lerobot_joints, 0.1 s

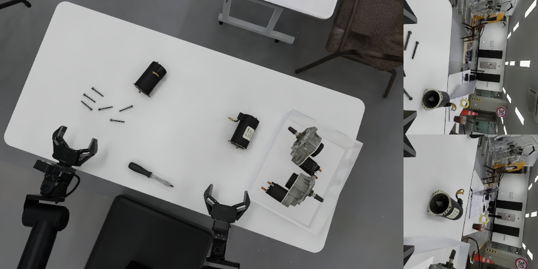R joints 26 -12 8 -101 -1 -6 -1, 413 -199 81, 96 15 -22, 18 -98 12, 106. L joints 26 1 12 -93 12 -20 -15, 405 318 106, 100 -1 -4, -1 -100 8, 107. Camera 430 -98 1156, 9 4 -99, 36 -93 0
{"right_j1.pos": 25.6, "right_j2.pos": -12.1, "right_j3.pos": 8.2, "right_j4.pos": -100.9, "right_j5.pos": -1.2, "right_j6.pos": -5.5, "right_j7.pos": -1.3, "right_grip.pos": 99, "left_j1.pos": 26.0, "left_j2.pos": 1.5, "left_j3.pos": 12.3, "left_j4.pos": -92.8, "left_j5.pos": 11.6, "left_j6.pos": -20.1, "left_j7.pos": -15.2, "left_grip.pos": 100}

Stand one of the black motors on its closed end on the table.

{"right_j1.pos": 25.8, "right_j2.pos": -19.7, "right_j3.pos": 12.5, "right_j4.pos": -108.9, "right_j5.pos": 7.5, "right_j6.pos": 4.4, "right_j7.pos": -3.9, "right_grip.pos": 94, "left_j1.pos": 26.0, "left_j2.pos": 1.5, "left_j3.pos": 12.3, "left_j4.pos": -92.8, "left_j5.pos": 11.6, "left_j6.pos": -20.1, "left_j7.pos": -15.2, "left_grip.pos": 100}
